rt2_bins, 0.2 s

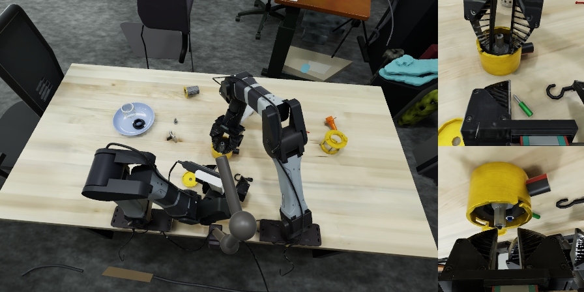R 271 5 68, -45 24 -86, -50 -87 1, 29. L 176 -27 66, 89 -31 -35, -33 -94 1, 93. Camera -170 -8 846, 50 3 -87, 9 -100 2

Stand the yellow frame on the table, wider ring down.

0 127 126 148 129 128 127 175 128 128 128 128 128 128 0
